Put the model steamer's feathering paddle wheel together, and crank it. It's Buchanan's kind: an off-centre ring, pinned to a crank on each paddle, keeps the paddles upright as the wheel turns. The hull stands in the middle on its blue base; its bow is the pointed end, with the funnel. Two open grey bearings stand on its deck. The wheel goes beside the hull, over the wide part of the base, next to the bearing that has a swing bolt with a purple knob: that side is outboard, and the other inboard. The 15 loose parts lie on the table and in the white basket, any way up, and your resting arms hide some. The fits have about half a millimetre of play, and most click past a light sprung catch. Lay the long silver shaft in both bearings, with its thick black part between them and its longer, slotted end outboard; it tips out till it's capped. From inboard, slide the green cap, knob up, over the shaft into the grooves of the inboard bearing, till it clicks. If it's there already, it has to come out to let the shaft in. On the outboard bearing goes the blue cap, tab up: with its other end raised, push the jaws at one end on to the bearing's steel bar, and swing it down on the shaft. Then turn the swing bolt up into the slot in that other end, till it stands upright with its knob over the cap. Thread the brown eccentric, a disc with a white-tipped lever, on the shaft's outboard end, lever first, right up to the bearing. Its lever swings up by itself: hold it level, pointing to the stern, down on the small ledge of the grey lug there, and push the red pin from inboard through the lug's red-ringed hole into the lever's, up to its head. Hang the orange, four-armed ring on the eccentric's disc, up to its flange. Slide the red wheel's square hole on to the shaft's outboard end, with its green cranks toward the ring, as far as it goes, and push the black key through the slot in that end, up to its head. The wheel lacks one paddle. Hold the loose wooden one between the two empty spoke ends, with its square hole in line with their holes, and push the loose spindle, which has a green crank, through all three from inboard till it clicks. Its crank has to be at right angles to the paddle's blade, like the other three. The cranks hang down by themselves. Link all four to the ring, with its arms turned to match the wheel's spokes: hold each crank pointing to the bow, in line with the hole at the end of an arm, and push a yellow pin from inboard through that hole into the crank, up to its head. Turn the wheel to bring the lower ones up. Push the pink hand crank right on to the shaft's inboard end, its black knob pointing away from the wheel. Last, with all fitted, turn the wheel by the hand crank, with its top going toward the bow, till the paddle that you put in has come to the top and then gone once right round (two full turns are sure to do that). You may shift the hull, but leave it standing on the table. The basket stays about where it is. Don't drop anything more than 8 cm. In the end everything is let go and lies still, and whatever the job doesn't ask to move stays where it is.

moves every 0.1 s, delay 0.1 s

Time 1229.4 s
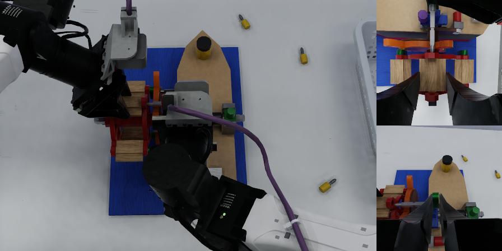C568 R500672334500513599600494501009 L479678332576564491501485401035

R493496498502498503492 L501490502
R494496497501498503492 L501491502
R494497497501498503492 L502492502
R494497497501498503492 L502492502
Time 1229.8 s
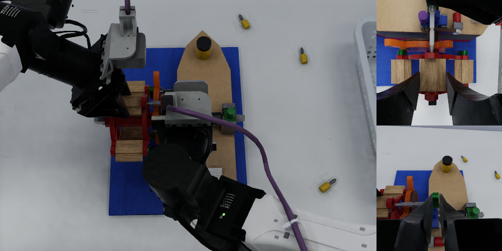C568 R500672335500513599600494501009 L479678332577564492501486401035

R494497497501498503492 L502492502
R494497497501498503492 L502492502
R494497497501498503492 L502492502
R494497497501498503492 L502493502
R494497497501498503492 L502493502
R494497498501498503492 L501495501
R494497498501498503492 L501496501
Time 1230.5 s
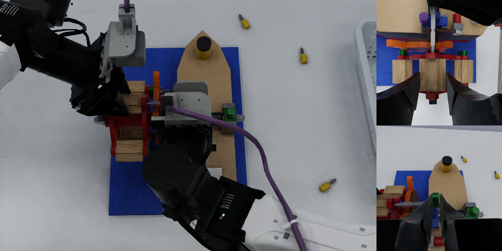C568 R500671334500512599600495501009 L479677332577563492501486401035

R496499499 L502497501
L501497501
R500502500 L501498502
R500502500 L501498502
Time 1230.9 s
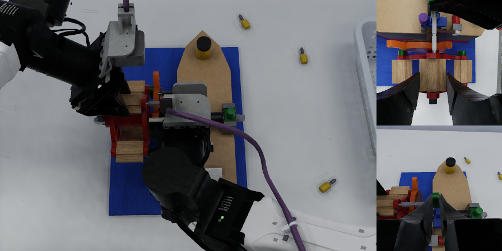C568 R498670334499511599600497502009 L479676332577563492501486401035

R500502500 L502498501
R500502500 L502498501
R500502500 L501498502
R500502500 L501498502
R500502500 L502498502
R500502500 L502498502
R501502500 L501498502
R502504502 L501497502
R503505504 L502497502
R500505503 L501497501
R498505501 L502497502
R497505501 L502497501
R496505501 L502497501
R496503501 L502498501
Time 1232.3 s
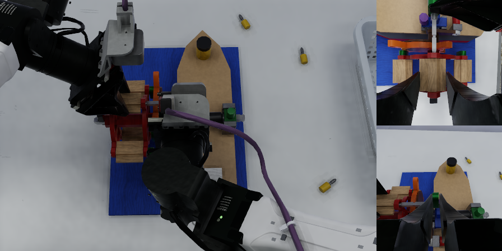C568 R498671334498511599600497502009 L479676332577563492501486401035

R496501501 L502499501
R496501501 L502499501
R496502500 L502499501
R496502500 L502499501
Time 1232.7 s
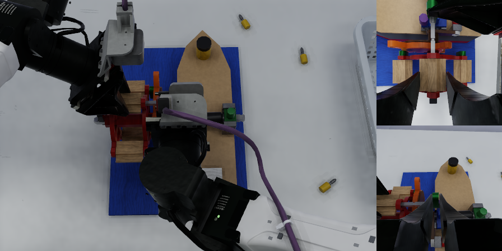C568 R497671334498511599600497502009 L479676332578563492501486401035

R498502500 L501499502
R499502500 L501499501
R499502500 L501499501
L501499501
L501499502
R500502500 L501499501
L501499501
L501499501
L501499501
L501499502
L501499501
L501499501
R501502500 L501499501
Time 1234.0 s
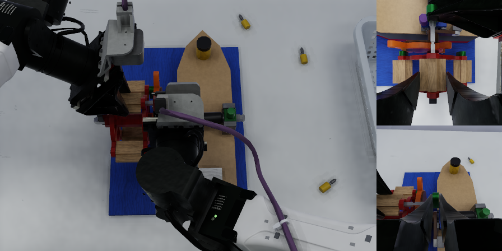C568 R496671334498511599600498503009 L479676332578563492501486401035

R501502500 L501499501
R500502501 L501499501
R499502502 L501499501
R496502500
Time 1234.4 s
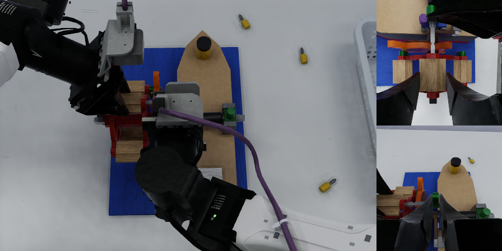C568 R496671334498511599600498503009 L479676332578563492501486401035

R495502499
R496502498
R497502498
R497503498
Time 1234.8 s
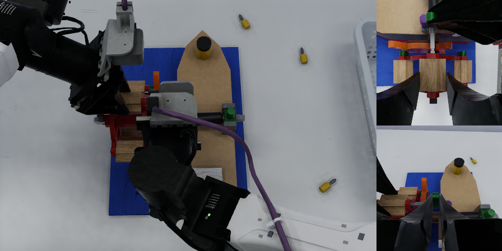C568 R494671335497511599600498503009 L479675332578563492501486401035

R495503498
R494503498
R495503498
R496503499
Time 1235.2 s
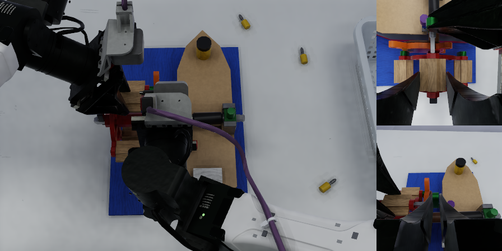C568 R492671334499511599600498502009 L479675332578563492501486401035

R497503499
R497503499
R497503498
R497503498
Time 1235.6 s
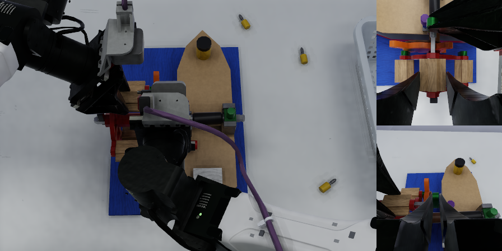C568 R492671335500511599600497500009 L479675332577563493501487401035

R497503498
R497503498
R497503498
R497503499
R497503499
R497503499
R498503499
R498503499
R498503499
R496503499
R495503500
R492503498
R490502497
R493502497
R494502497
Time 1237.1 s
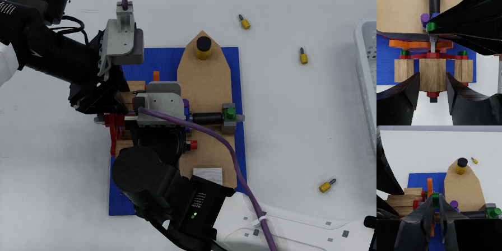C568 R490671334500511599600497501009 L479675332577563493501487401035

R494503497
R493502497
R492502497
R493502497
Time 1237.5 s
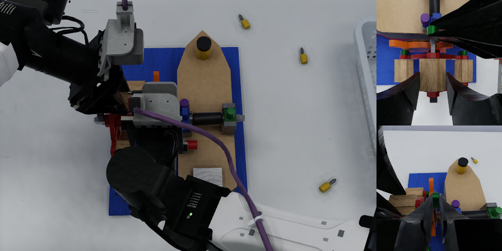C568 R490671334501511599600497499009 L479675332577563493501487401035

R493503497
R493503497499497500492
R493503497499497500492
R493503497499497500492
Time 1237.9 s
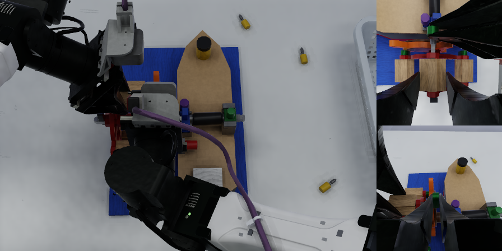C568 R490671334502511599600496499009 L479675332577563493501487401035

R493503497499497500492
R493503497499497500492
R493503497499497500492
R493503497499497500492
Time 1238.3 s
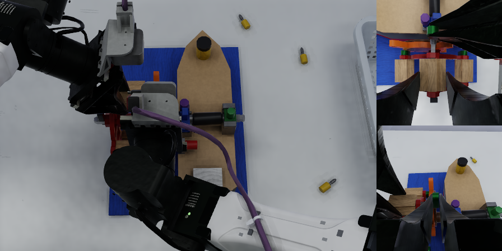C568 R490671334502511599600496499009 L479675332577563493501487401035

R493503497499497500492
R493503497500497500492
R493503497500497500492
R493503497500497500492
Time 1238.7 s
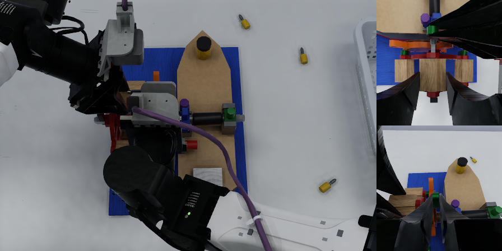C568 R490671334502511599600496498009 L479675332577563493501487401035

R490503497500496500492
R488503497499495501492
R486503496499495500492
R483503496499494500492
R481503496499494500492
R480503495499493501492
R479503495499492501492
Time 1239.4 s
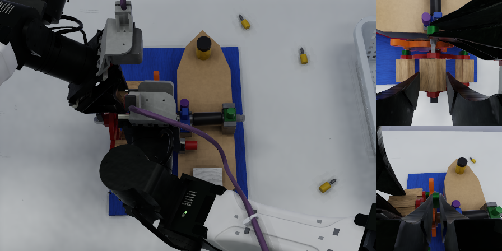C568 R489671335503511599600496497009 L479675333577563493502487401035

R478503494499491501492
R479503494499491501492 L502500499
R479503494499491501492 L502500499
R479503494499490501492 L502500499
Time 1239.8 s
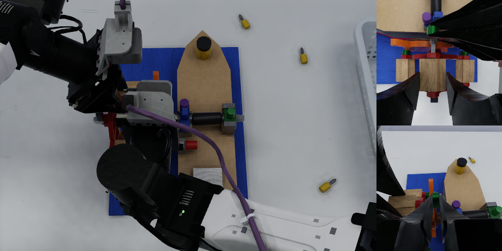C568 R489671335504511599600495496009 L478675333577563493502487401035

R479503494499490502492 L502500499
R479503494499490502492 L502500499
R479503494499490502492 L502500499
R479503494499490502492 L502500499
R479503494499490501492
R479503494499490502492
R479503494499490502492
R479503494499490502492
R479503494499490502492
R479503494499490502492
R500500500500500500492
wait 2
R497500499
R497501499
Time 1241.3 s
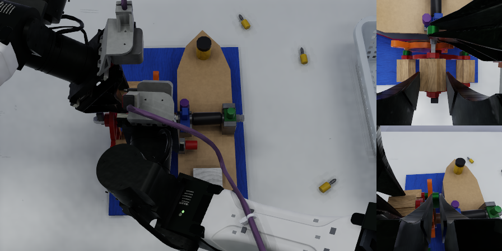C568 R490671335506511599600495495009 L479675333577563493501488401035

R497501499
R497501499 L499500499499499500516
R497500499 L499500499499499500516
R497501499 L500500499499499500515
L493503501501499503500
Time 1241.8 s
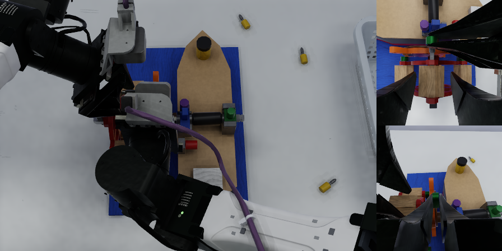C568 R489671334504511599600495496009 L483674331580559490498486401049

L485507505502497506500
R500499502 L482508507502497507500
R500499502 L481509507502496507500
R500499502 L481509507502496508500
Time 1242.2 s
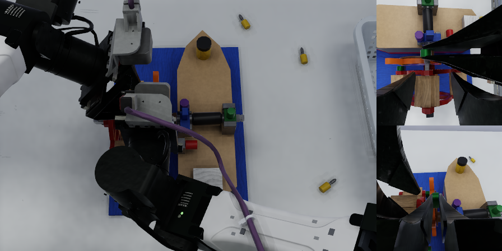C568 R489671334504511599600495496009 L484673330581557489497485401049

L480510507502496508500
L480510507502496508500
R500499502 L480510507502497508500
R499498499500498501492 L476507507503497508500
R498498497500497502492 L473505508503497508500
R498498496500497502492 L472505507503497508500
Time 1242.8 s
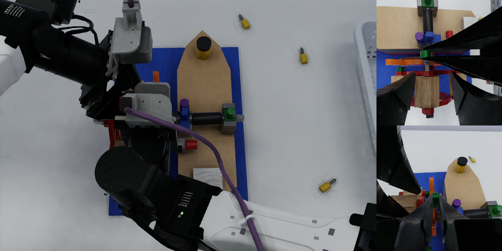C568 R489671334504511599600495496009 L485672330582557489497485401049

R498498496499496502492 L470505507502497509500
R500499496499497502492 L469506506502497509500
R500499496499497502492 L469506506502497509500
R501498496499497502492 L469508506502497509500
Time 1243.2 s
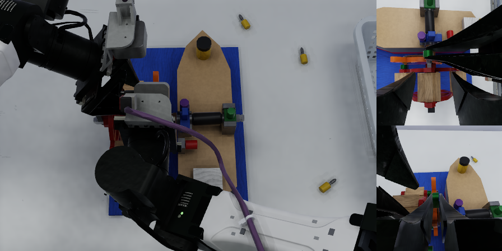C568 R488671334503511599600496498009 L483670331582556490498486401049

R502499496499496502492 L470509505501497509500
R502499496499496502492 L471509505501498509500
R502499496499496501492 L473510505502498509500
R505499496 L474512505501498509500
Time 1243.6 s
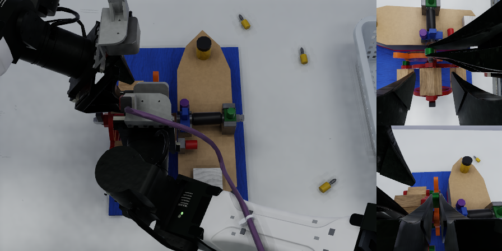C568 R487671334501512599600497499009 L481668332582556491498487401049

R505499496 L475515504501498509500
R505499496 L476515504500497510500
R505499496 L476515505501497509500
R505499496 L476515505501497509500
